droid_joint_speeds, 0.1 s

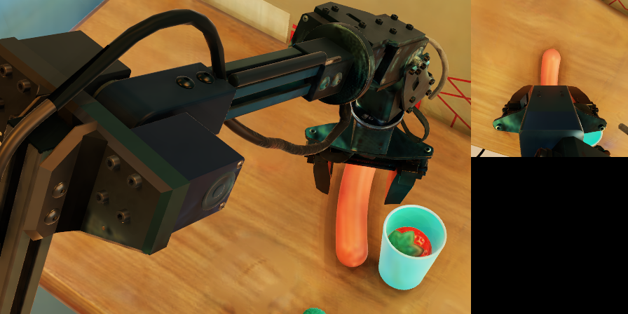R joints -7 27 0 0 62 -34, 374 -49 51, -1 0 -100, 43 -90 0, 46. Camera 25 -178 595, 46 34 -82, 59 -81 0

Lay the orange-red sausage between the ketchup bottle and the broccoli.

[0.01, 0.01, 0.00, 0.00, 0.00, 0.01, 0.09]
